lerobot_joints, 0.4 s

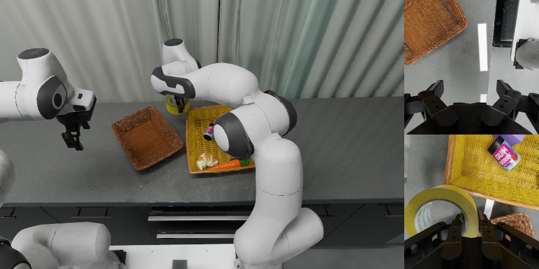R joints 15 25 12 -92 -5 116 59, 606 -6 155, 0 1 -100, -97 -25 0, 20. L joints 1 -42 -1 -141 0 99 45, 330 304 304, -1 1 -100, -100 -1 1, 85. Camera -218 -88 982, 62 -1 -78, -4 -100 -1
{"right_j1.pos": 15.4, "right_j2.pos": 24.6, "right_j3.pos": 12.3, "right_j4.pos": -91.9, "right_j5.pos": -5.0, "right_j6.pos": 115.9, "right_j7.pos": 59.5, "right_grip.pos": 24, "left_j1.pos": 1.0, "left_j2.pos": -41.7, "left_j3.pos": -0.6, "left_j4.pos": -140.7, "left_j5.pos": 0.3, "left_j6.pos": 98.8, "left_j7.pos": 45.2, "left_grip.pos": 100}

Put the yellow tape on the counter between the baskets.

{"right_j1.pos": 17.2, "right_j2.pos": 31.7, "right_j3.pos": 11.9, "right_j4.pos": -82.0, "right_j5.pos": -6.7, "right_j6.pos": 112.7, "right_j7.pos": 61.2, "right_grip.pos": 0, "left_j1.pos": 1.0, "left_j2.pos": -41.7, "left_j3.pos": -0.6, "left_j4.pos": -140.7, "left_j5.pos": 0.3, "left_j6.pos": 98.8, "left_j7.pos": 45.2, "left_grip.pos": 100}
